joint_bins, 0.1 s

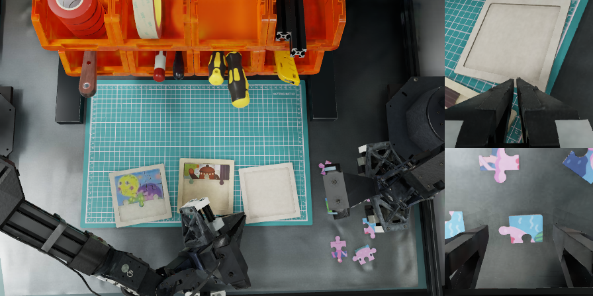R joints 39 -12 58 0 44 33, -129 -310 34, 0 0 -100, 99 11 0, 51. L joints -36 41 -5 71 58 -95, -177 -64 42, 50 -67 -54, -87 -41 -29, 0. Camera -186 -10 790, 19 -3 -98, -2 -100 3

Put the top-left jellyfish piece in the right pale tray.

130 127 129 128 127 130 234 128 128 128 128 128 128 0
